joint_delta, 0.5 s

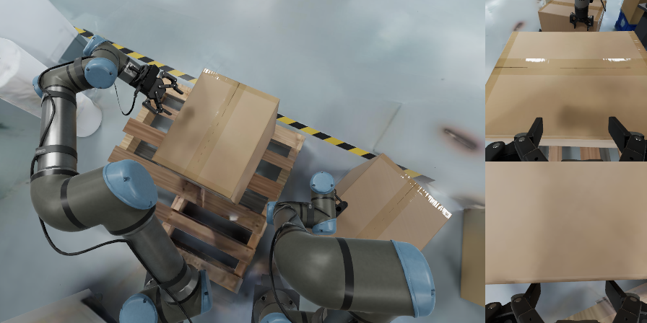R joints -87 -123 -132 -27 78 134, 390 -367 180, -21 -22 -95, -76 65 1, 88. L joints -64 -135 -60 -108 61 142, 690 238 432, -22 -65 -72, -95 32 0, 88. Camera 302 -106 1326, 21 8 -97, 12 -99 -6

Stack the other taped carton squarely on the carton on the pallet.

R471498537490502461500
